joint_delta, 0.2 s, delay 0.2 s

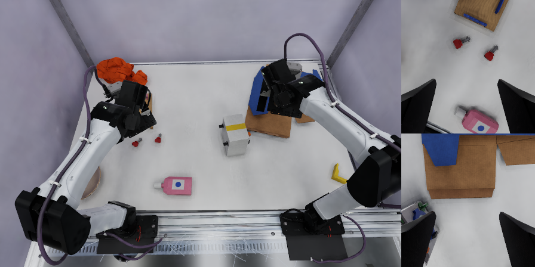R joints 25 89 80 -54 28 34, 342 -211 181, 57 -25 -79, -30 -95 8, 84. L joints -18 71 65 -56 -26 -41, 279 274 182, 54 29 -79, 51 -86 4, 84. Camera -137 47 855, 50 1 -86, -1 -100 -2

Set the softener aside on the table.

R548578626395405477500 L494534518398526343500
